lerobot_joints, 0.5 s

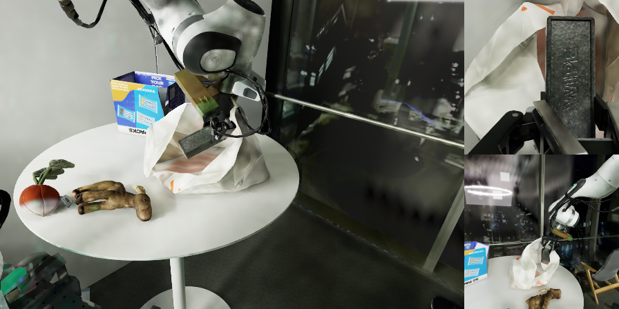R joints -10 2 0 -127 33 137 -1, 577 -35 185, 25 33 -91, 48 77 41, 47. Camera -60 -350 484, 83 33 -45, 39 -92 5
{"j1.pos": -9.6, "j2.pos": 1.6, "j3.pos": -0.4, "j4.pos": -127.1, "j5.pos": 33.1, "j6.pos": 136.7, "j7.pos": -0.6, "grip.pos": 54}

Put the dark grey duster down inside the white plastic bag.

{"j1.pos": -8.5, "j2.pos": 3.6, "j3.pos": 0.9, "j4.pos": -127.5, "j5.pos": 38.4, "j6.pos": 142.0, "j7.pos": -6.2, "grip.pos": 8}
